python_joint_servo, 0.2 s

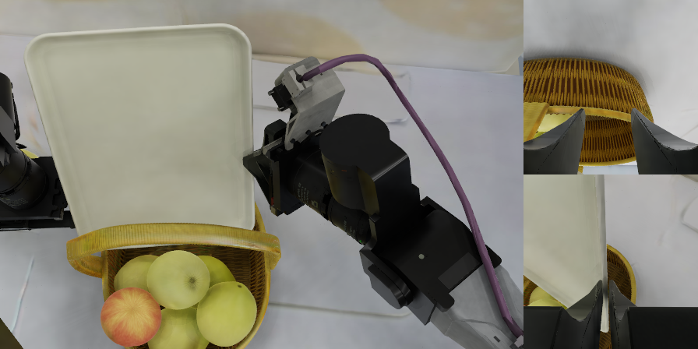R joints 37 64 53 -13 -6 15, 271 13 235, 65 63 -41, 57 -77 -28, 5. L joints 14 90 66 -69 7 -75, 254 236 102, -1 -12 -99, 100 -1 -1, 40. Camera 6 14 869, 36 -2 -93, -1 -100 1
right.servo_j([0.652, 1.117, 0.924, -0.233, -0.102, 0.264])
right.gripper.move(0.005)
left.servo_j([0.239, 1.564, 1.157, -1.205, 0.119, -1.315])
left.gripper.move(0.040)

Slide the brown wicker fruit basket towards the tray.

right.servo_j([0.598, 1.174, 0.925, -0.200, -0.071, 0.241])
right.gripper.move(0.000)
left.gripper.move(0.039)
